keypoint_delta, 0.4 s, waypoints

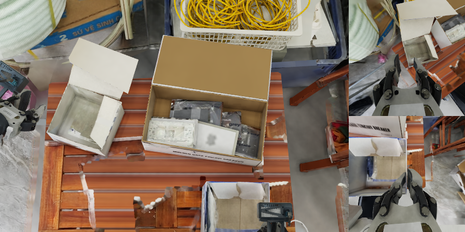R 222 1029 90, 5 71 70, 100 -4 -3, 2. L -309 909 335, 41 67 62, 84 0 -54, 34. Camera 1111, 0 95 32, 100 0 0

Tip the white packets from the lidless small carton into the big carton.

R501503500504500498495501499 L500500500496499503504499498
